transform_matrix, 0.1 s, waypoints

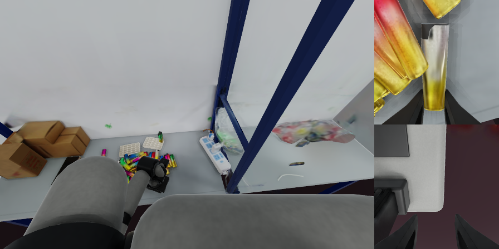R 67 -198 -167, -1 0 -100, 1 -100 0, 38. L 325 199 13, 7 -2 -100, -30 -96 0, 20. Base. Camera 64 62 717, 70 1 -72, 0 -100 0
right matrix: 1.000 0.005 -0.009 0.067 0.005 -1.000 -0.003 -0.198 -0.009 0.003 -1.000 -0.167; gripper: 0.038
left matrix: 0.953 -0.296 0.067 0.325 -0.296 -0.955 -0.021 0.199 0.071 0.000 -0.997 0.013; gripper: 0.020
base: 0.000 0.000 0.000

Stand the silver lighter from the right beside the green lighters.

right matrix: 1.000 0.006 -0.020 0.066 0.006 -1.000 -0.004 -0.198 -0.020 0.004 -1.000 -0.167
left matrix: 0.952 -0.297 0.076 0.325 -0.295 -0.955 -0.028 0.199 0.081 0.004 -0.997 0.013; gripper: 0.014
base: 0.000 0.000 -0.001
